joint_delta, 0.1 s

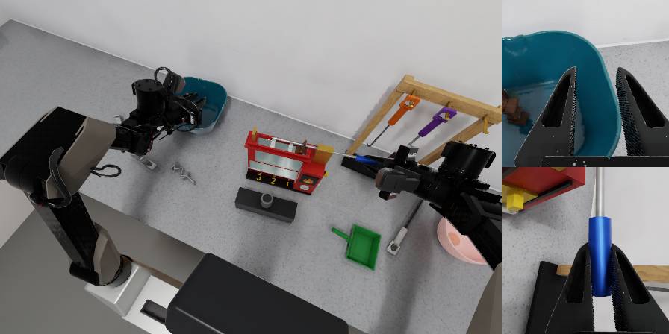R joints 8 118 -95 14 43 -92, 484 -147 209, 38 78 -50, 70 12 71, 15. L joints 3 107 -49 -43 -14 0, 489 339 192, 93 -12 -35, -13 -99 0, 28. Camera 128 4 727, 38 18 -91, 42 -91 0

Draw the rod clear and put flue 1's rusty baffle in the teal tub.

R500500500500500500485 L439465503524564482501
